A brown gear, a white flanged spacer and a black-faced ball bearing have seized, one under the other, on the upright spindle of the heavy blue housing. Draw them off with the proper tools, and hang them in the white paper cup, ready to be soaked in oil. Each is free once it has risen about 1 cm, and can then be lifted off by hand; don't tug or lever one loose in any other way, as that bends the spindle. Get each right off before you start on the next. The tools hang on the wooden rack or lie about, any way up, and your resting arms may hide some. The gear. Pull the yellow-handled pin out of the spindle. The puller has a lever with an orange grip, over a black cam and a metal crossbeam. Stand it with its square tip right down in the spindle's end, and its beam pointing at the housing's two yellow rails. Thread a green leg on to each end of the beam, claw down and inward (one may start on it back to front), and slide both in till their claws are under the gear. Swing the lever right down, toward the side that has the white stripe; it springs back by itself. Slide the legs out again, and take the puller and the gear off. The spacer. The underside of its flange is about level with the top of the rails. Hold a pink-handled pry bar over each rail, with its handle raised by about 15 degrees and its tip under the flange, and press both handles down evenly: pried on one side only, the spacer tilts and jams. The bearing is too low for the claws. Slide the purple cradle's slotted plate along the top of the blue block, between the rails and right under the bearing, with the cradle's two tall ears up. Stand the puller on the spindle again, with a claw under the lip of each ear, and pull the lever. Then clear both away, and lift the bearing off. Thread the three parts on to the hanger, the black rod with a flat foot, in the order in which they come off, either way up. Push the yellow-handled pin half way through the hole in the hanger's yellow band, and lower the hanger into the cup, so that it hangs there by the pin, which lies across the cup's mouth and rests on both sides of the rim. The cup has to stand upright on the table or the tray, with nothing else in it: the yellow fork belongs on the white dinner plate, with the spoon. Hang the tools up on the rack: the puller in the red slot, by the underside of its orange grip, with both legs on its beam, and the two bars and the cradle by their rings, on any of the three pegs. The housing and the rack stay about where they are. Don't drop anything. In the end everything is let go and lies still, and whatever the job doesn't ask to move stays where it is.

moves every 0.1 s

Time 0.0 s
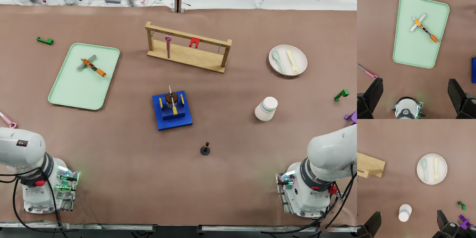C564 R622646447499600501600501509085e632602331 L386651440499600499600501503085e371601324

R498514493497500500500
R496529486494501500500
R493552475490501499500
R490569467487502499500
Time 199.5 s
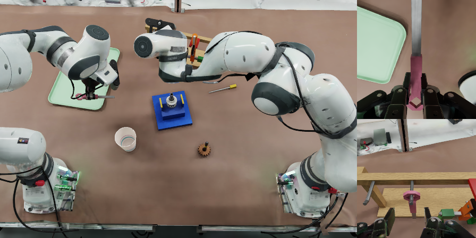C564 R490728456518571568597499475048e574642350 L411729384465593493522501402014e382602302

R501503500 L506499503
R501503500 L506499503
R501502501 L506500503
R501502501 L506500503
R501502501 L506500503
R500502501 L506500503
R500502500 L506499503
R500502500 L506500503
R500502500 L506500502
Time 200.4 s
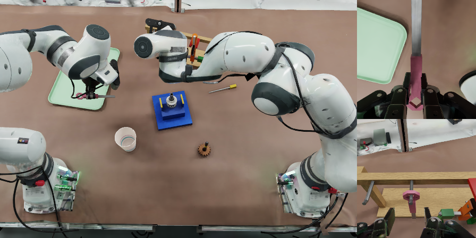C564 R490728456518571568597499475048e574642350 L411728385465594493521501402014e382602302

R501502501 L505501501
R501502501 L504501501
R501502501 L504502501
L504502501
L504502501
L504502501
L504502501
L504502501
L503502501
L503502501
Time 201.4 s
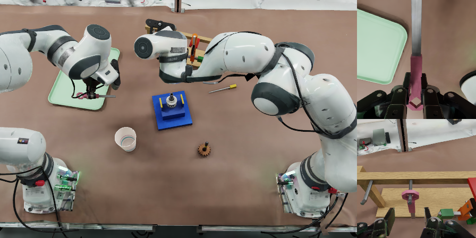C564 R491729456519571568597499475048e574643350 L412728385465594494520501402014e382602302

L502502501
L502503500
L501503500
L501503500
R500504505 L501503500
R501509510 L501503500
R502514515 L501503500
R501517518 L501503500
R499518520 L501502501
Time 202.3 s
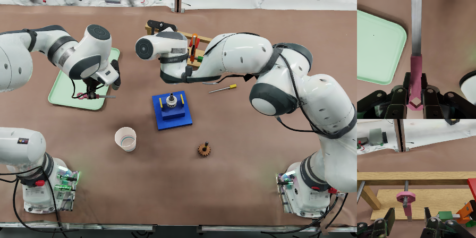C564 R493731458521570568596497474048e573644350 L412728385465594494520501402014e382602302

R498517520 L501501501
R496512517 L501500502
R495507512 L501500502
R494502509 L500500502
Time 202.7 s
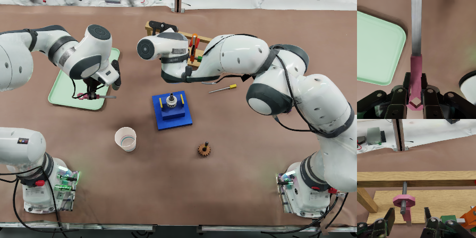C564 R494736462521570568596497473048e573648352 L412729385465594493520500402014e382602303

R494500506
R494500505
R495501505
R495501505
R495501505
R495501505
R495501505
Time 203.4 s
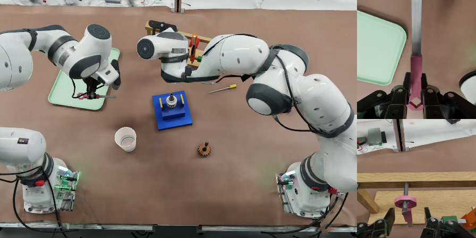C564 R493735462521570568596498473048e572648352 L412729385466594493520500402014e382602303

R495502505
R496502504
R497502503
R498502502
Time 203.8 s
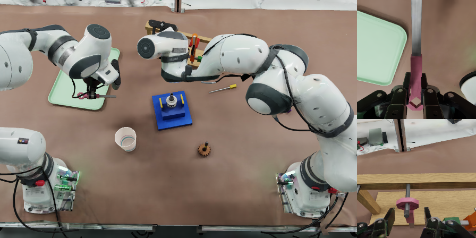C564 R493735463519570568596499474048e573649353 L412729385466594493520500402014e382602303

R498502501
R498501501
R498501501
R498501501
R498502501
R498502501
R498502501
R498501501
R498501500
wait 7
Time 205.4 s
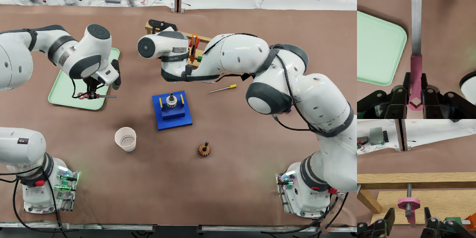C564 R492736463519571568597499474048e573649353 L412729385466594493520500402014e382602303

hold
hold
hold
hold
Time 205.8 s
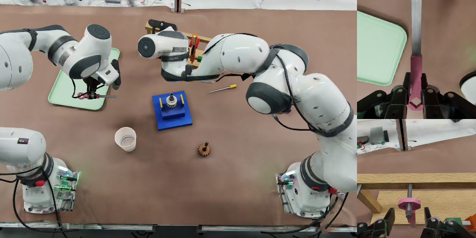C564 R492736463519571568597499475048e573649353 L412729385466594493520500402014e382602303

R500500500500500500460
R500500500500500500460
R500500500500501500460
R500500500500501500469
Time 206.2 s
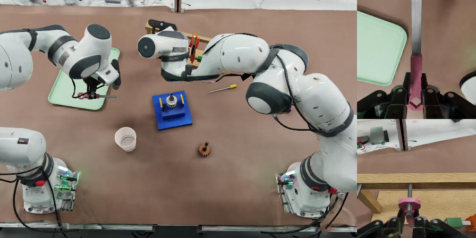C564 R492736463519571568597499475015e573649353 L412729385466594493520500402014e382602303

R501500500500501500485
R500500500500500500486
R500500500500500500486
hold
hold
R500500499
hold
hold
R500500499
R500500499
R500500499
R500500499
R500500499
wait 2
R500498499
R500496499
R500494499
R500492499
R500492499
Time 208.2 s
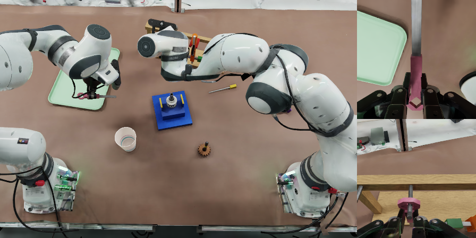C564 R492735463519571568597499475014e573649354 L412729385466594493520500402014e382602303

R501493499
R502495498
R503496498
R503496498
R503496498
R502496494
R501495491
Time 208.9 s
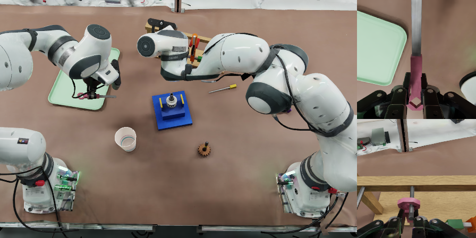C564 R491734463518571568597499475014e573649353 L412729385466594493520500402014e382602303

R500494487
R500493484
R499492479
R498492475
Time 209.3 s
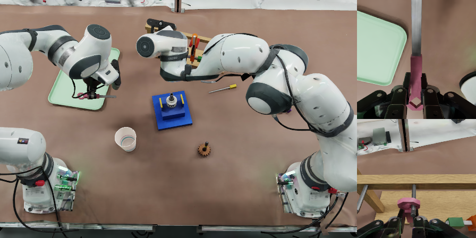C564 R491734462518571568597499476014e573649353 L412729385466594493520500402014e382602303

R498493467
R496493461
R502485452496506505490
R506479445492510509490
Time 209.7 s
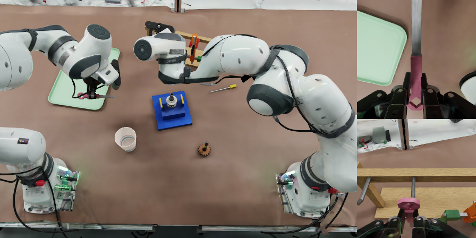C564 R489733457518572567597500475014e573645351 L412729385466594493520500402014e382602303

R522466438484518517490
R543454437478525522490
R562454436474530525490 L513501500
R574459433471532527490 L526502499
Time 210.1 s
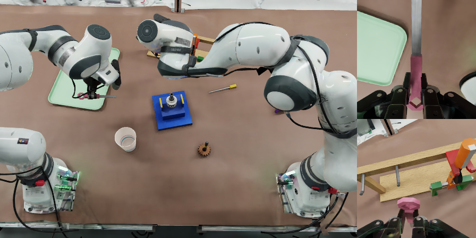C564 R493723443512587548588513454014e582632347 L413729385466594494520501402014e382602304

R581474427470533528490 L548504499
R581488421470533528490 L567505500
R580502419471533528490 L581507501
R578511418471533528490 L588508500496500500490
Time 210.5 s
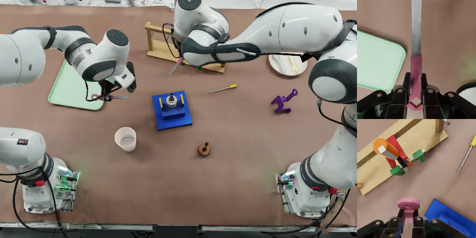C564 R509717428497598521568518428014e599615343 L426730384465594498520505402014e383601310

R571523424472532526490 L584509500494499500490
R566531430474530525490 L579508499493498501490
R557535440478527522490 L567507500493498501490
R549535449481524519490 L558506500494498501490
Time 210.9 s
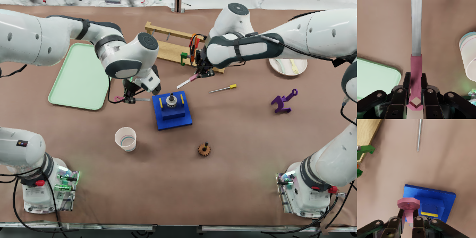C564 R524726411472596498538509408014e613606335 L449733384465594497519504402014e387604332

R532531459486518513490 L546508501495498501490
R518526467490513509490 L537508502496499501490
R502519475494508505490 L528509503497499501490
R493516480497504503490 L522509505497499502490
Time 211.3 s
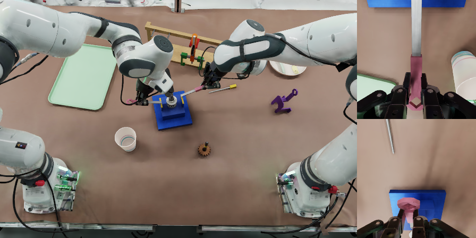C564 R530736402460591492523501403014e614606334 L461738383466594495520502402014e392610346

R493511485498503502490 L514504505497499502490
R496509489 L509499504498500502490
R500506492 L504495503
R502503493 L501494502
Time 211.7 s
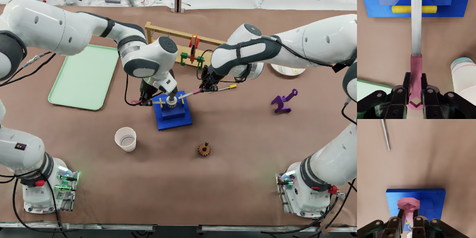C564 R528738401459591492523501403014e613606334 L464741384466594494520501402014e393612350

R502501493 L500493501
R502501493 L500493501
R502501493 L500493501
R502501493 L500493501
R503501493 L501494501
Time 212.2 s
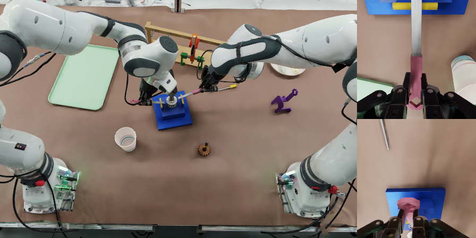C564 R528738401458591491521501402014e613606334 L464740384464593494520501402014e394612351

R503501494 L503496501
R502500495 L503497500
R501499496 L502499499
R501499496 L501499499
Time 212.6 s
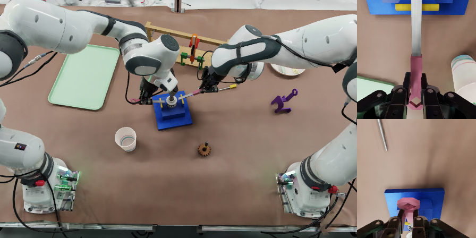C564 R529739400458590491521500402014e613606334 L464739385464593493521501402014e394613351

R501499496 L501499499
R501499497
R502498497
R502498498
R502498498
R502498498
R502498498
R502498498
R502498498
R502498498
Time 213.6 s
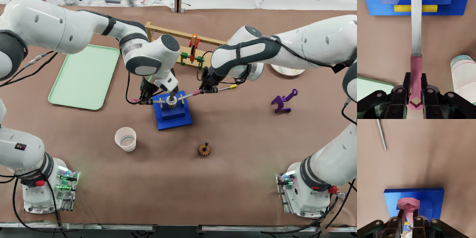C564 R528739400458590491521500402014e613606334 L465739385464593493520501402014e394613351

R502498498
R502498499
R502498499
R501498500
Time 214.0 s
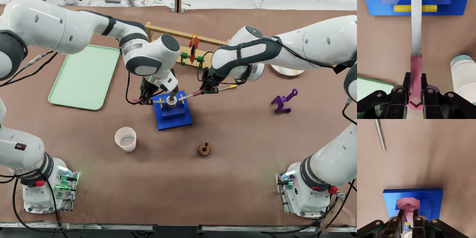C564 R529739399458591491521500402014e613606334 L465739385464593493520501402014e394613351

hold
hold
R499499502
R499499502
R499499502
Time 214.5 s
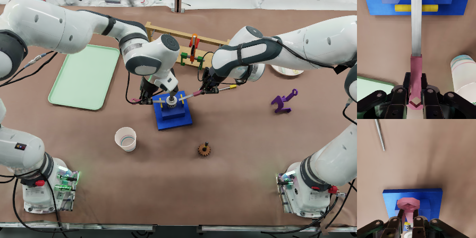C564 R529739399458591491521500402014e614606333 L464739385464593493520501402014e394613351

R499499502
R499499502
R500502502501499501490 L499504499
R500504502502499501490 L498507499500500501490
R500504502502499501490 L498507499
R500504501 L498506499
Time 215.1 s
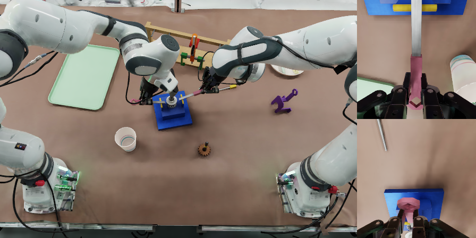C564 R529739399458590492521502402014e614606333 L464739384464593492520500402014e394613352

R499504500 L498504500
R499504499 L498503501
R497505499 L501503502
R494506498 L504504503
R491507498501499501490 L506505503
R489508498 L509507504502500499490
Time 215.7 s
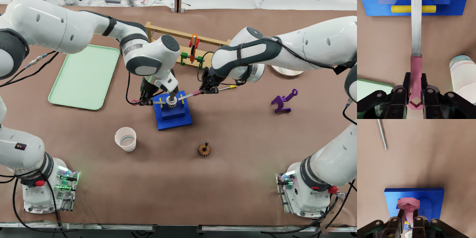C564 R528738399457590493522503402014e613606333 L465740384464593492520499402014e394614352

R489511498499499504490 L510508504502500496490
R490513498498499507490 L511510504503500493490
R493514500498499506490 L509509503503500494490
R493513501499499503490 L504508502503500495490
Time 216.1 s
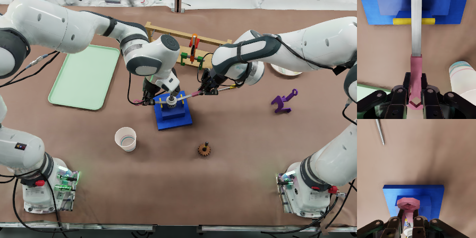C564 R527739398452588493521503402014e613606334 L467741385467594492520499402014e394614353

R492510501 L501506501503500497490
R492509502 L500505501503500498490
R492508502 L500504501503500498490
R492508502 L499504501503500498490
R492508502 L499504501503500498490
R492508502 L499504501503500498490
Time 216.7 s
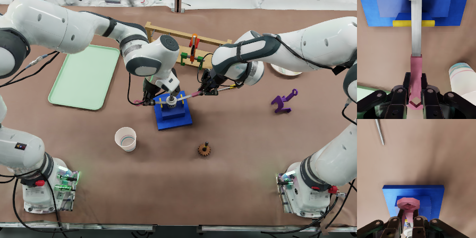C564 R527740398452587493522504402014e613606334 L468742385468595492520499402014e394614353

R492508502 L499504501503500498490
R492508502 L499504502503500498490
R494506504 L498503502
R497504506 L499501502
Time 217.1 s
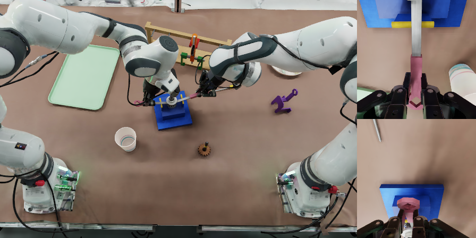C564 R525741397452587492522503403014e612607335 L468742385469595492520499402014e394614353

R500502506 L499501502
R500501504 L499501502
R501501503 L499501502
R501501503 L499501502
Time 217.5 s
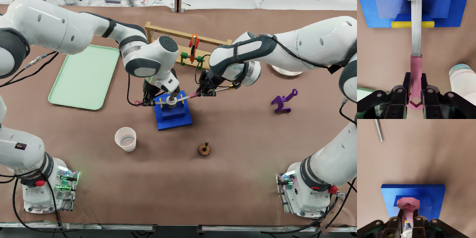C564 R525742398452587492523503403014e611607336 L468742385469595493520499402014e394614353

R501501503 L499501502
R501501503 L499500502
R501501503 L499500502
R501501503 L499500502
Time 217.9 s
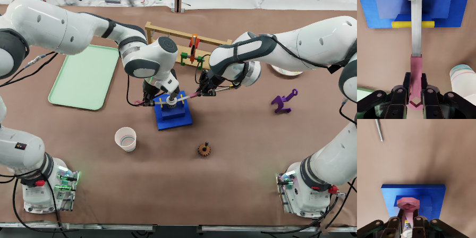C564 R525742398452587492522503403014e611607336 L468743385470595493520499402014e394614353

R501501502 L499500502
L499500502
L499500502
L499500502
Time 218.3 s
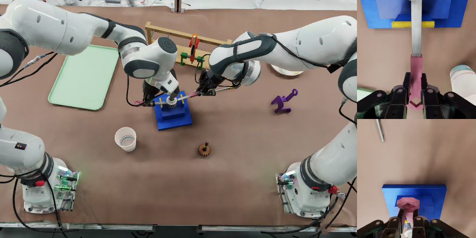C564 R525742399452587492522503403014e611608336 L468743385470595494520500402014e394613352

L499500502
L499499502
L499499502
L499499502
R501502500499500503490 L500501503501499499490
R500504501498501505490 L500502503501499498490
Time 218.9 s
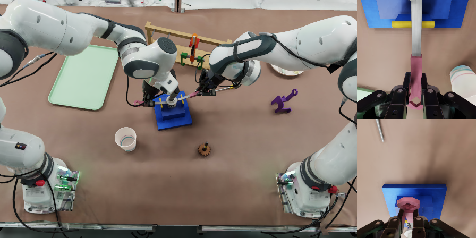C564 R525742399450586492522503402014e611608337 L468743385471595494520501402014e393613352

R501505501498501508490 L500504503502499495490
R501505501498501509490 L500506502502500492490
R501506500498500509490 L500507502502499490490
R501505499498500509490 L500507502501499489490
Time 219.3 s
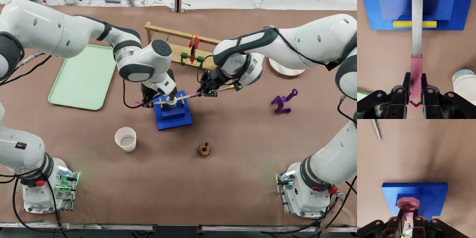C564 R526744399442581491521503402014e611608339 L467744385476597498520503402014e392611349

R501505499498500509490 L501506501501500488490
R500506499497500509490 L501506501500500488490
R500506499497500510490 L501507501500500487490
R500507499497499511490 L501507501500499486490
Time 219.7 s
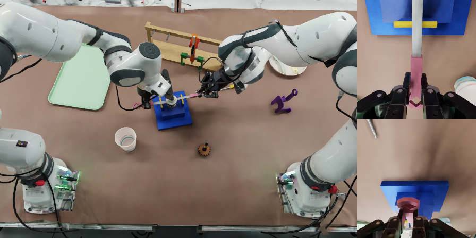C564 R526745399435575489520503402014e611609341 L467746385485599501520504402014e390609345

R500507499497499512490 L501508500500499485490
R500508499497499512490 L502507500500499485490
R500508499497500512490 L502506500501500486490
R500508499497500512490 L502504500501500486490
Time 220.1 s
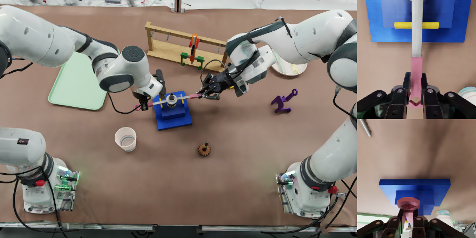C564 R526748399425565487520504402014e612612347 L467750386502600503521502402014e387607343

R500507499497500511490 L502503499501500488490
R500506499497500510490 L501502498501500490490
R499504499498499507490 L501499496500501494490
R499502498499499504490 L501497495
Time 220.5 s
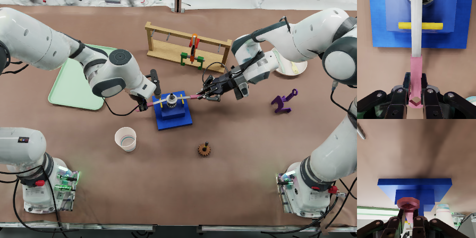C564 R526750399419556485520503402014e613614352 L467752386513599505522502402014e386607343

R499500498 L501496495
R499499498 L501495496
R499499498 L501495496
R499499498 L501495496
R499499498 L501495496
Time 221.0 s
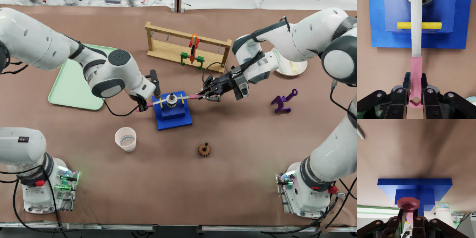C564 R526750400418556485520503402014e613615353 L467752386513599504522501402014e386607343

R499499498 L500495497
R499499498 L500495497
R499499498 L498497498
R499499498 L497498499
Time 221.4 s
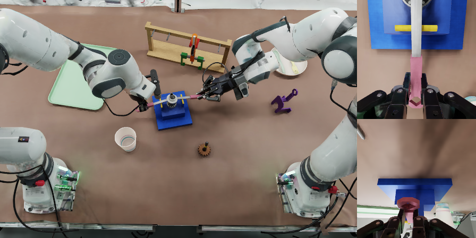C564 R526750400418556485520503402014e613615353 L468751385514599504521501402014e386607342

R499499498 L497499499
R499499498 L498499499
R499499498 L498499499
R499499498 L499499499
L499499499
L499499499
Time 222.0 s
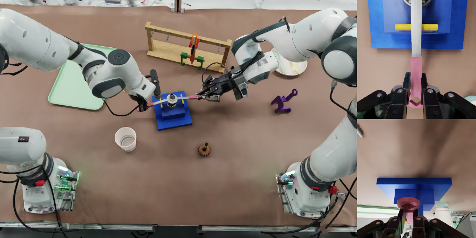C564 R526750399418556485521504402014e612615353 L468751386514599504521501402014e386606342

L499499499
L499499499
L499499499
hold
hold
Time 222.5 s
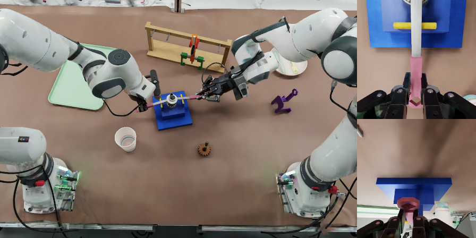C564 R526750399418556485521504402014e612615353 L467751385513599504521501402014e386606342

hold
hold
hold
hold
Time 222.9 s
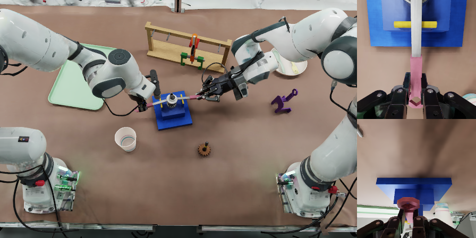C564 R526750399418556485521504402014e612615353 L467751385512599504521501402014e386606341

hold
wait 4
L500500499499500503490
L499499499498500505490
L499498499498500508490
